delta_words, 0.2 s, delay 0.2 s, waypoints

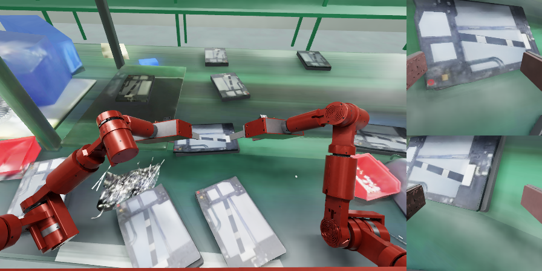R 148 486 478, -49 73 48, 87 37 32, 94. L -65 482 469, 42 73 55, 91 -37 -20, 94. Base. Head 0 45. Camera 569, 0 71 71, 100 0 0

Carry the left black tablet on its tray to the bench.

R up 1 tipright 1 L down 1 tipaway 0 B518508502 E500499
